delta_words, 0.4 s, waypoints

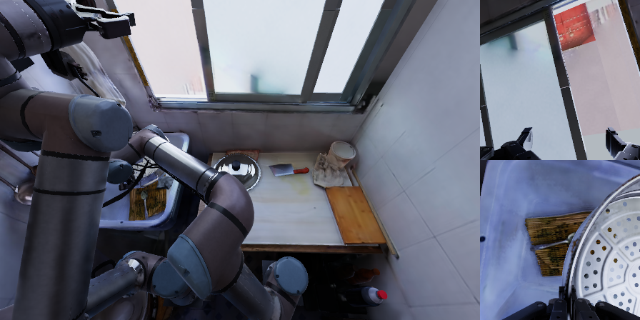R -478 678 432, 0 99 16, -17 -16 97, 6. L -274 93 499, 29 10 95, -92 -24 31, 88. Camera 945, -1 77 63, 100 1 0

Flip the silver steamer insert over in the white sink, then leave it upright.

R left 26 down 9 near 20 tipnear 1 cw 3 tipleft 2 close 6 L right 0 tipaway 0
